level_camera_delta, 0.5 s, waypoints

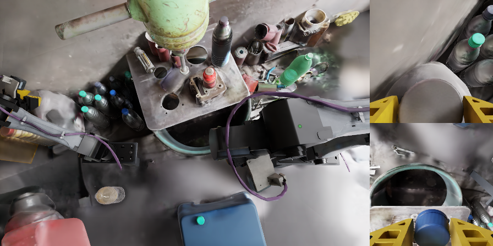R 81 562 90, -17 99 1, -88 -14 -44, 29. L -722 787 378, 34 75 57, 87 -2 -49, 55. Camera 812, -9 95 29, 100 9 0

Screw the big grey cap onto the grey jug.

R500500500500500500489 L508504496501518501490
